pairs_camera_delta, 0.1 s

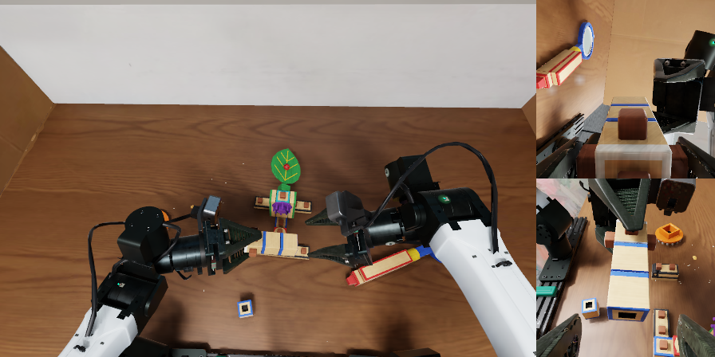R 81 107 517, -91 23 34, 1 -82 57, 55. L -27 118 537, 97 -11 23, 12 -59 -80, 54. Camera 754, -2 -49 -87

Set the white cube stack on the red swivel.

R: position x=+0 y=+0 z=+0 rotation rx=-0.1 ry=+0.0 rz=+0.1 grip=+1 | L: position x=+0 y=-4 z=-6 rotation rx=+0.8 ry=+0.4 rz=-0.3 grip=-40
